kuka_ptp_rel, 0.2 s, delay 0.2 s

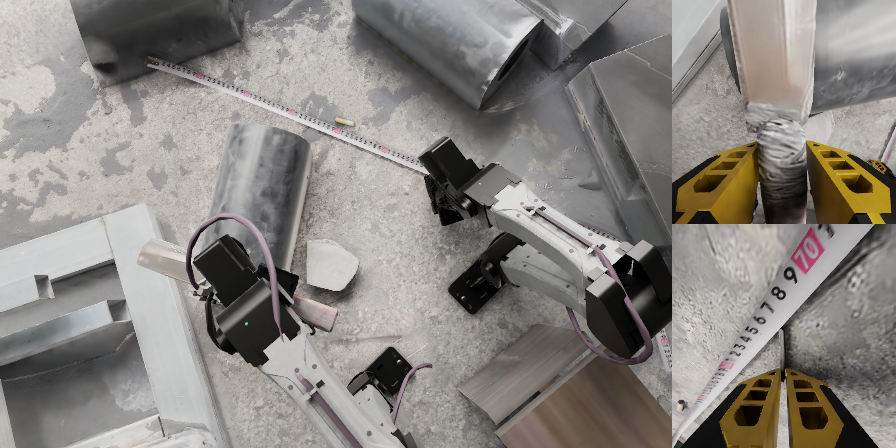R joints -4 64 26 -42 3 111, 179 -194 13, 18 -6 -98, -89 42 -19, 3. L joints -3 80 77 -81 -1 -28, 249 165 182, 11 1 -99, 42 -91 4, 38. Camera 182 81 981, 10 -9 -99, -69 -72 0

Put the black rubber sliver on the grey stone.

R: PTP_REL {A1 4.13, A2 -0.54, A3 4.13, A4 -3.96, A5 0.51, A6 1.19}
R: GRIP(0.0)
L: PTP_REL {A1 2.56, A2 3.22, A3 2.99, A4 -0.12, A5 0.74, A6 7.20}
L: GRIP(0.0)
